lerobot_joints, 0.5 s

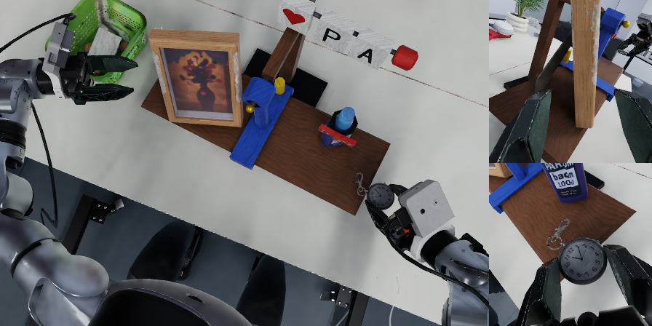R joints -40 -107 43 -9 76 8 45, 281 -195 164, 45 65 -61, 81 -58 -3, 40. L joints -41 72 -31 43 -79 13 -88, 309 224 172, 39 -92 2, -85 -35 40, 49. Camera 133 -37 833, 18 7 -98, 37 -93 0
{"right_j1.pos": -40.0, "right_j2.pos": -106.8, "right_j3.pos": 42.6, "right_j4.pos": -8.6, "right_j5.pos": 75.5, "right_j6.pos": 8.5, "right_j7.pos": 45.4, "right_grip.pos": 49, "left_j1.pos": -41.3, "left_j2.pos": 72.0, "left_j3.pos": -30.5, "left_j4.pos": 43.1, "left_j5.pos": -79.1, "left_j6.pos": 13.2, "left_j7.pos": -88.0, "left_grip.pos": 59}

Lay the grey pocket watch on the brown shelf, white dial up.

{"right_j1.pos": -50.3, "right_j2.pos": -95.2, "right_j3.pos": 37.3, "right_j4.pos": -25.7, "right_j5.pos": 76.2, "right_j6.pos": 29.8, "right_j7.pos": 24.5, "right_grip.pos": 40, "left_j1.pos": -41.3, "left_j2.pos": 72.0, "left_j3.pos": -30.5, "left_j4.pos": 43.1, "left_j5.pos": -79.1, "left_j6.pos": 13.2, "left_j7.pos": -88.0, "left_grip.pos": 61}
